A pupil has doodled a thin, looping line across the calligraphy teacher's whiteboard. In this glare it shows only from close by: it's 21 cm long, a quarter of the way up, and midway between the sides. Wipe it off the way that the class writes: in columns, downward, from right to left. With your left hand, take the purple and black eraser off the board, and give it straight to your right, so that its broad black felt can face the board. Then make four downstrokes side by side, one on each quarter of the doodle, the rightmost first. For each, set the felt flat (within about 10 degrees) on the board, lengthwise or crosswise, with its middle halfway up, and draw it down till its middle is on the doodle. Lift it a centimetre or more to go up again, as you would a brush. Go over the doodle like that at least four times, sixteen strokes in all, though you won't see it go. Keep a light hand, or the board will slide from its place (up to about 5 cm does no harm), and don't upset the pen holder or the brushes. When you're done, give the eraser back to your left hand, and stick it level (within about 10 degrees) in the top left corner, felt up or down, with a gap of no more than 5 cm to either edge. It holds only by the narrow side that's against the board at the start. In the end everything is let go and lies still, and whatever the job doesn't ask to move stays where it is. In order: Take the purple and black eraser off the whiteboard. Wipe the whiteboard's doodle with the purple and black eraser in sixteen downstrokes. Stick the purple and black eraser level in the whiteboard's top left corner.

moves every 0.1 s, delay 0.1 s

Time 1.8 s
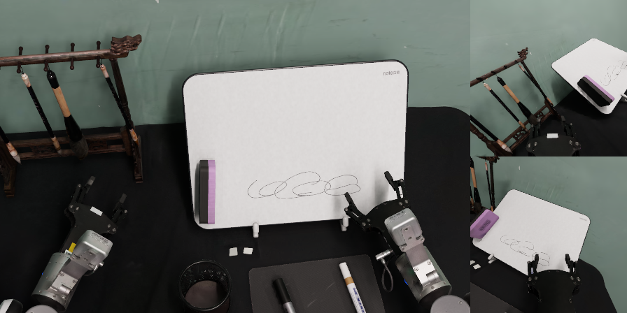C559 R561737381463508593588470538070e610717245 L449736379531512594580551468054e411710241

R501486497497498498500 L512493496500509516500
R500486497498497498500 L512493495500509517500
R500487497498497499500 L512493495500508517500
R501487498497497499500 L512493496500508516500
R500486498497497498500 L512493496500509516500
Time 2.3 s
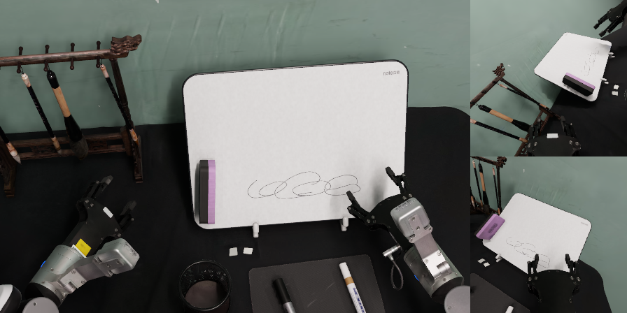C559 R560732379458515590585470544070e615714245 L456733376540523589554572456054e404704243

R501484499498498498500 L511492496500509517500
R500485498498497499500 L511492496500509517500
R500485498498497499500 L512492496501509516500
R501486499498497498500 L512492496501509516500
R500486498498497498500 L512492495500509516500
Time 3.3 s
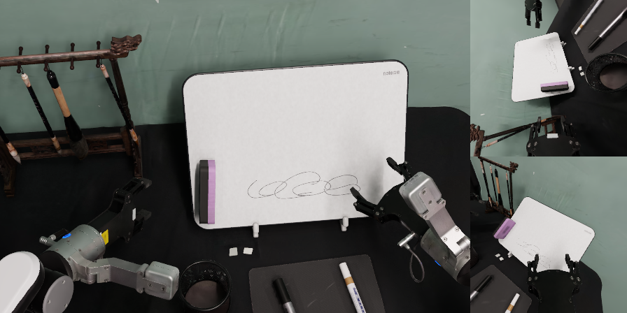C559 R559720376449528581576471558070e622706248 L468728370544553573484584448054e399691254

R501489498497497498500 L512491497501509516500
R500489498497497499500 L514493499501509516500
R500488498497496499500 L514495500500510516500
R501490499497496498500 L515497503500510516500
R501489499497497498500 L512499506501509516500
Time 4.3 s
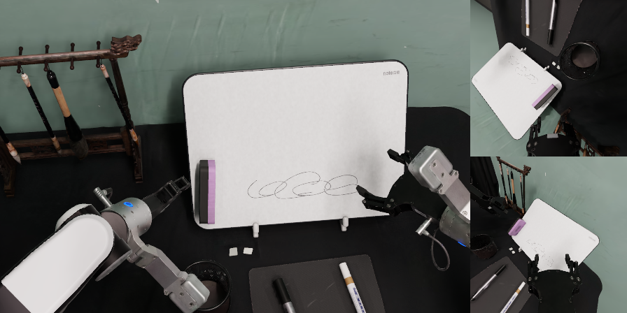C559 R558711373441541570566475570070e626698254 L479729372525576560424554463054e408685274

R499491498497496498500 L513500507500509516500
R500490498497496498500 L513501506500509516500
R501491498496497498500 L513500507500509516500
R500490498497497498500 L513501506500509516500
R500490498497497498500 L513500506501509516500e519481521
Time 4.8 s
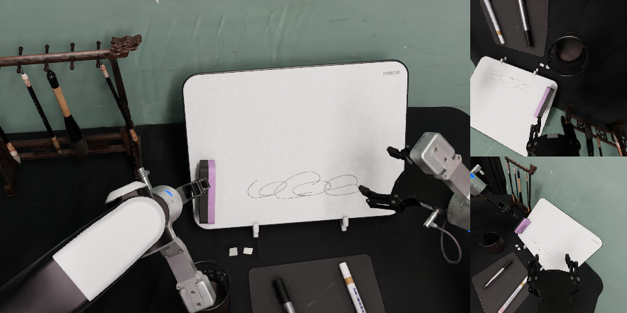C559 R558708371438547563561478576070e627695257 L484730374512581557408531476054e417681283

R500491498497497498500 L512501506500509516500e519479520
R500492499497497499500 L509499506500508514500
R501495500498498499500 L508499505501505510500
R501495500499498499500 L507501504500504509500
R500496499498498499500 L507501503500505509500e513484511
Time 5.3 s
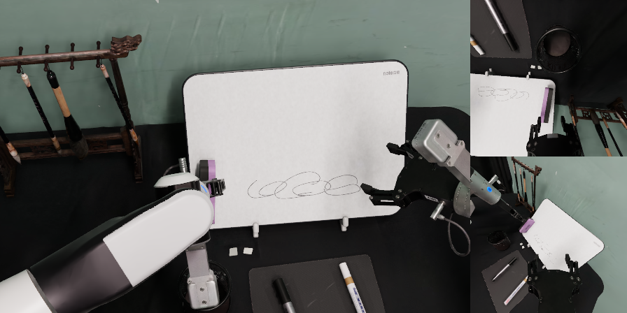C559 R557704370436551557556480581070e628691261 L489731377499583556401506489054e426674292

R501495499498498498500 L508500503500505509500e513481511
R501497499 L503498504501503507500
R501497500 L504499502500503505500
R500499499498499499500 L503501502500503505500
L503500502500502503500e506489504
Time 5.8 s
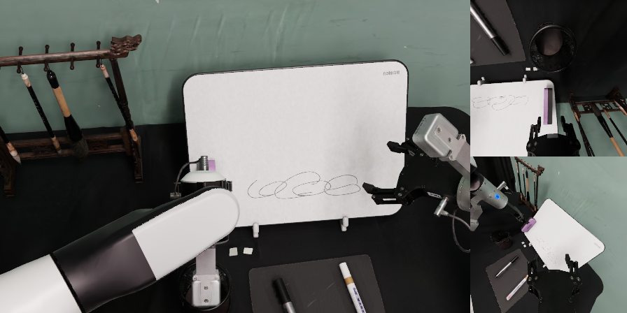C559 R557702369435554554553482582070e628690263 L491731378493582556400494496054e431670295

Le502490503
L499497502
hold
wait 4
L500506508
L500510514
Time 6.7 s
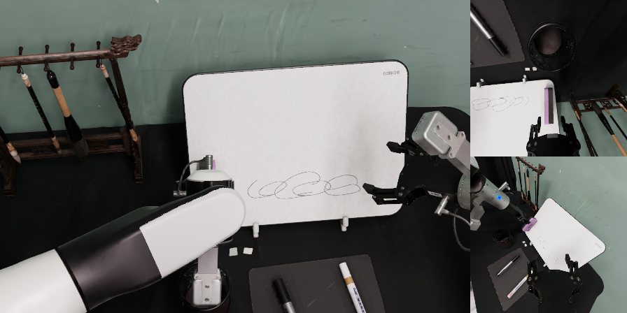C559 R558702370435554554553482583070e628689263 L491731379492582557400493496054e432667296

L500511513
L500507506
L500506505e505494503
L500506507e506493503
L499503508
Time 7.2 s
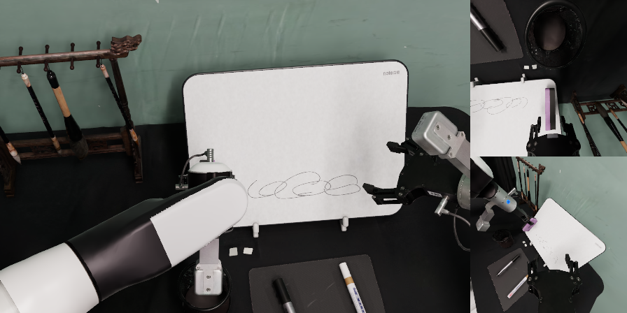C559 R557702370435554554553482583070e628689263 L491736384492582556400493496054e436667297

L500504506
L500505506
L500505505
L500506505
L500504503500500500460
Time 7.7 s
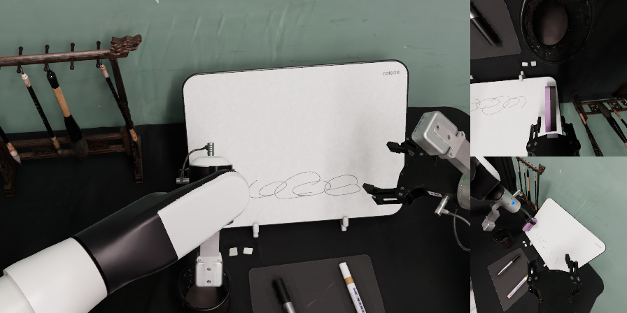C559 R557702370435554554553482583070e628689263 L492737388492582557400494496054e439667298

L500502500500500501460
L500501499500500501460
L500501499500500500476
L500501500500500500476
L500501500500501500476
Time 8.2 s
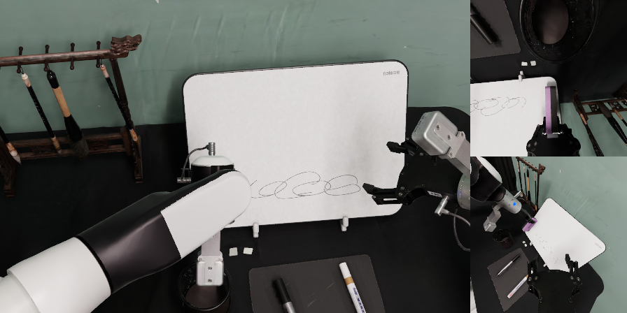C559 R557702370435554554553482583070e628689263 L492738388492582557400493496025e439667298

hold
hold
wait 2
R498499500 L500497496
R496498500 L500494492
R491496499499498500500 L504488489501500496490
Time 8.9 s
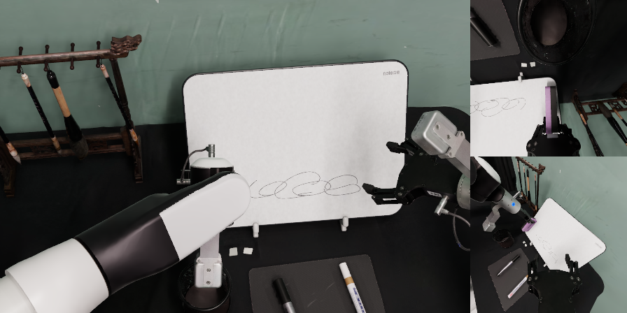C559 R557702370435554554553482583070e627689264 L491738386492582557400492497025e438667298

R488494499498498499500 L506482488503499493490
R486493499498498499500 L507481491505499489490
R485492499498497499500 L510482494506500485490
R485493499498497499500 L508484495506500483490
R485492499498497499500 L508485495506500483490e475502487
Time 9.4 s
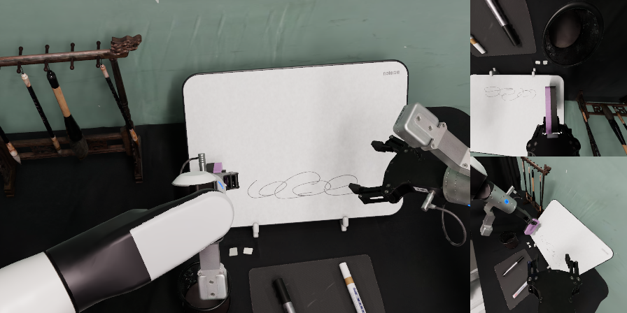C559 R551700369434558548550485585070e625688269 L496730382507578562401512496025e428667294

R485493498498497499500 L508485495507500483490e477504487
R485492499498497499500 L509485495507500483490
R485492499498497498500 L509486495506499483490
R485492499498497498500 L509485495506499483490
R485492499498497499500 L509485495507500483490
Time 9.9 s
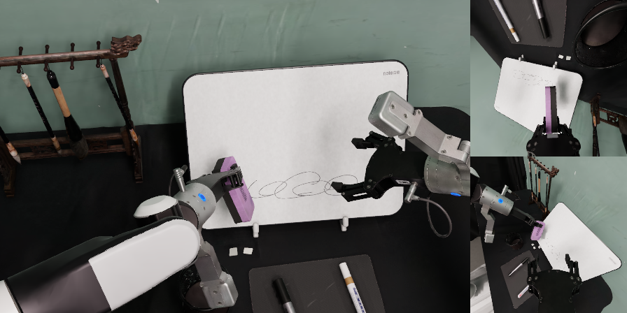C559 R543697368434562542545488589070e621686275 L501721379530563571410543500025e417671287

R485493499498497499500 L508486496507500483490
R485495500498497499500 L508486495506499483490
R485497501498498499500 L509486495506499484490
R486502501497498499500 L510485495506500484490
R486504501497497499500 L509486495506500483490
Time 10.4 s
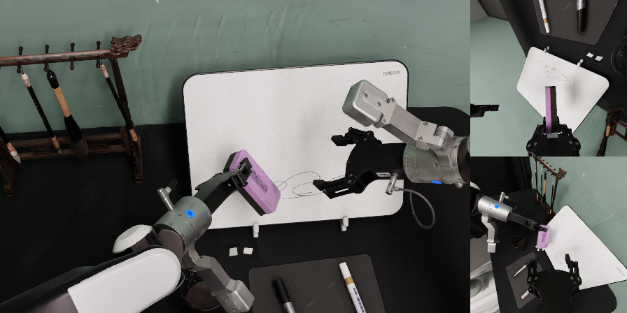C559 R536695367433565536540491591070e617683281 L507713377546542578427568507025e411677281

R487505502498497499500 L508487496506500483490
R488504502498497499500 L507490496505500486490
R491504501e498492505 L505492497504499490490
R493502502e500492504 L504493497503499491490
R497502502500499499500 L505493497503500492490
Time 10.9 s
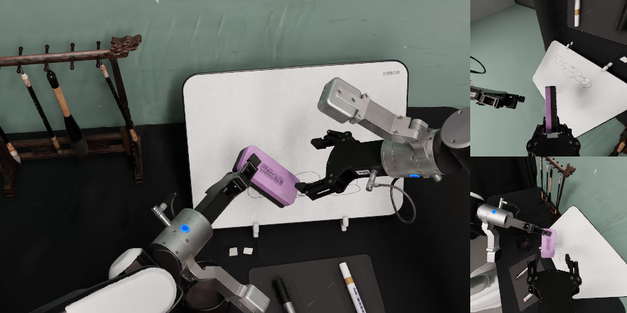C559 R530698368433567530536494593070e613681285 L511707375554520582447584515025e410684277

R496502502 L505493498502500493490
R494502501499499499500 L505493499502500493490
R496502501 L504494499502500495490
R496501501499499500500 L503496499502500495490
R496502501 L503494500502500494490
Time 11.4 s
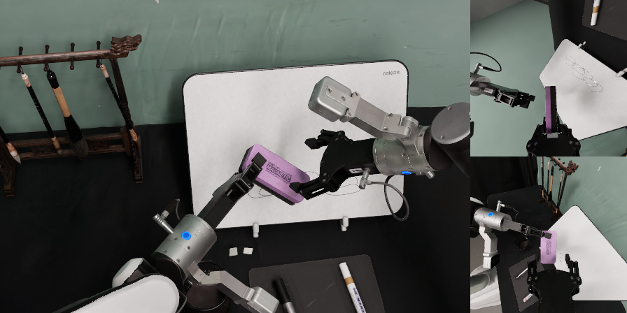C559 R528699368433569528535495594070e612679287 L513704374556511582456588518025e411687275

R497501500 L501497500501500496490
Re502495501 L500498501
Re502495500
R502499501 L500499502
L500499501
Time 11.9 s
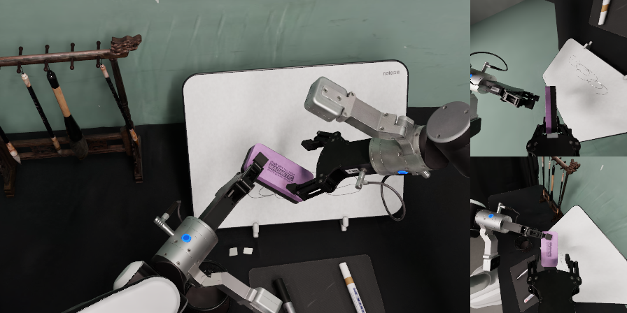C559 R527700368433569527534496594070e612679287 L513703374557508582459589519025e411688275

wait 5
R494505501
R489510502
R487513501
R492509500
R494507500
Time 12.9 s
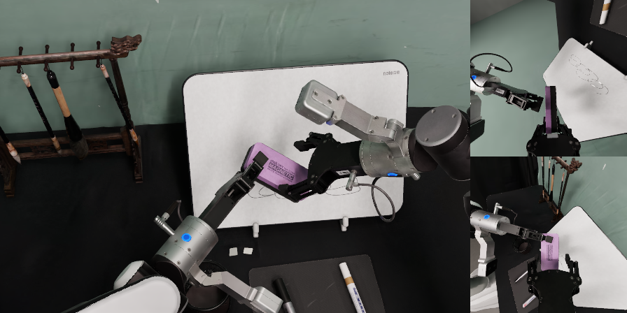C559 R523702369433568528534495594070e610680288 L513703374556508582460589519025e411688275

R494507501
R493508501
R493508501
R494507500
R494507500
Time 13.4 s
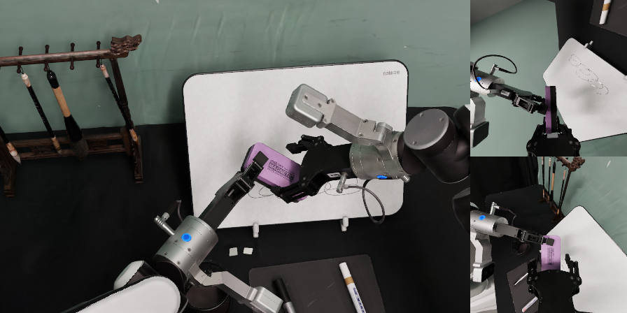C559 R521705370433568528534495594070e608681289 L513703374556508582460589519025e411688275

R495506500
R497504500500499499460
R499503500500499499460
R498501500500500500460
R499501500500500500460
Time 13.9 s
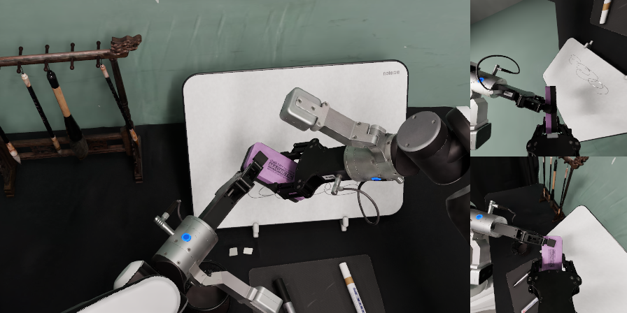C559 R520707370433569528534495594048e607682289 L513703374556508582460589519025e411688275

R499500500500500500460
R499500500499500500460
hold
hold
hold
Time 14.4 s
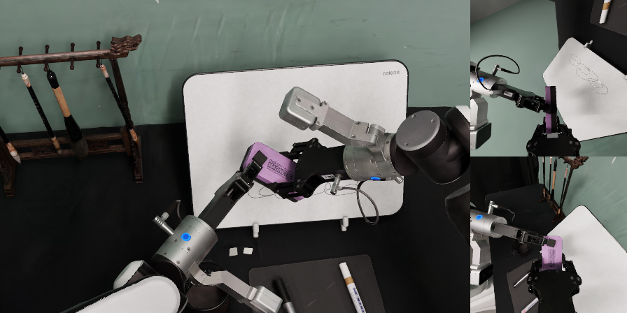C559 R520707370433569527534496594048e607682289 L513703374556508582460589519025e411688275

hold
L501499499500500500527
L501499499500500500527
L500500500500500500522
L498501502500499501505
L498501502
L499500501
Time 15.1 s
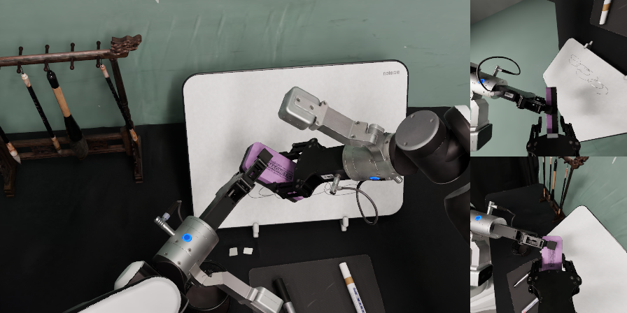C559 R519707370433569527534496594048e607682289 L513703374556508582459589519050e411688275

hold
R503500502 L496500496
R505500504 L493499491
R509500510502500499490 L486499481
R513501513503500499490 L480499473
R510501509 L485501482
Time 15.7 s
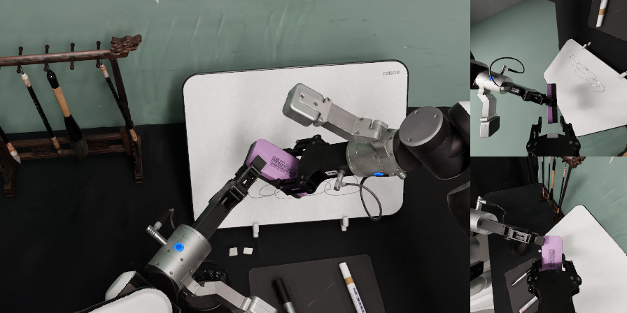C559 R522707372433569528533495594048e607681289 L510702368556507583459589520050e407687271

R512505508504499497490 L481500485
R515507510507498495490 L475498481
R515507510506499495490 L473499483
R515508510508498494490 L473498485
R516510510510498493490 L469496484
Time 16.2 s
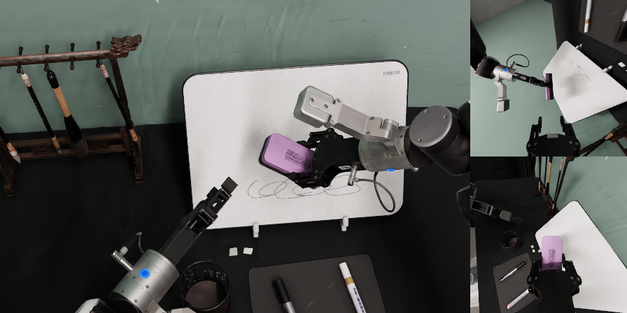C559 R528710377437570533530484594048e609680289 L499701360556508582459589520050e397682261

R518511510510498494490 L467497484
R518513509510497493490 L467497484
R519514510510498492490 L467497484
R515511508509498494490 L471498487
R519513510511497493490 L478499490
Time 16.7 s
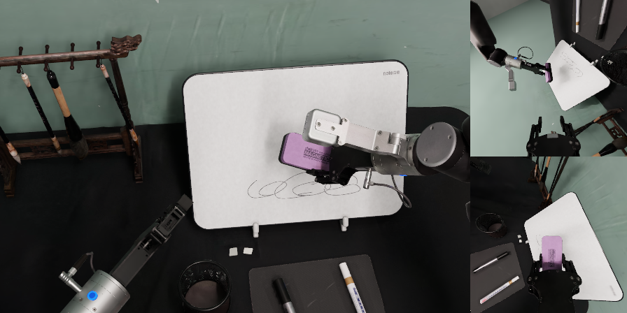C559 R537715383444571544522462590048e613680285 L482699351556508583459589520050e388672247

R523516512513497491490 L482499491
R525519512513497490490 L489499494
R524518512514496490490 L496500498
R524518513514497490490
R521517511512497491490
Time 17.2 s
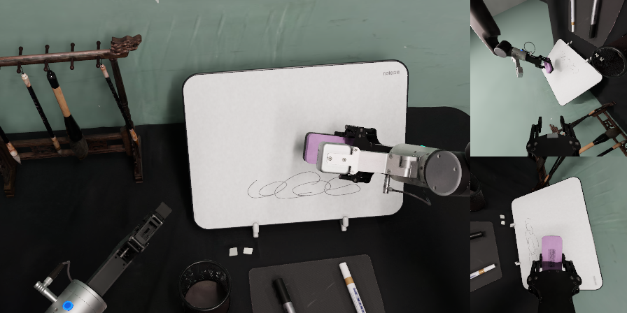C559 R549723390454566559508437577048e617681282 L477698349556508583459589519050e386668242

R514512506507498494490
R511511507506499495490
R507509509507498496490
R506511507505498496490
R504508506504499497490
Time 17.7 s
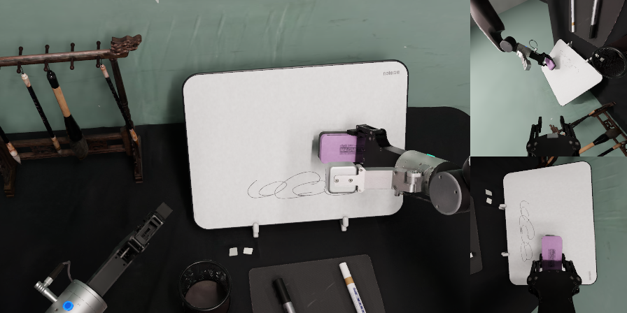C559 R555728395458562566499427569048e618682280 L477698349556508583459589519050e386668242

R502506505504499498490
R500505502
R499505502502499498490
R499505505503499498490
R499505505502499498490
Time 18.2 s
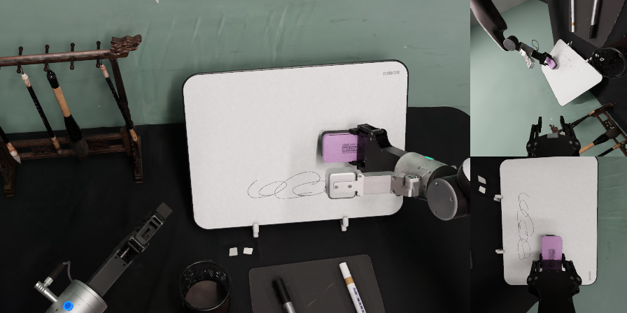C559 R555730397459560569496424565048e618683280 L477698349556508583459589519050e386668242

R499505504502499499490
R498502502
hold
hold
hold
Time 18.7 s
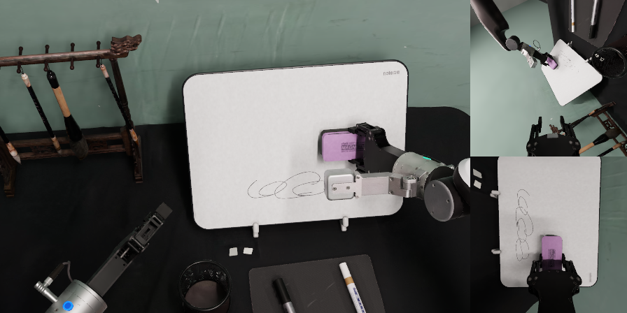C559 R555731398459560569495423563048e617684281 L477698349556508583459589519050e386668242

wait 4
R499501502
R499502503
R500503503
R500502504
R500502504
R500502504
